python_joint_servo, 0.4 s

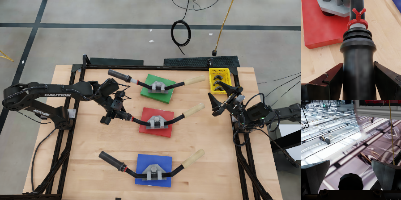R joints 10 1 -2 23 54 -12, 107 -275 244, 69 69 22, -72 69 8, 80. L joints 20 75 40 -24 25 35, 29 152 102, -24 -58 -78, -93 37 1, 33. Camera -303 -1 1036, 41 2 -91, 2 -100 -1
right.servo_j([0.182, 0.010, -0.032, 0.399, 0.937, -0.205])
right.gripper.move(0.080)
left.servo_j([0.350, 1.312, 0.696, -0.420, 0.428, 0.608])
left.gripper.move(0.033)

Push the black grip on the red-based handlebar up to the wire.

left.servo_j([0.326, 1.335, 0.710, -0.386, 0.420, 0.584])
left.gripper.move(0.073)
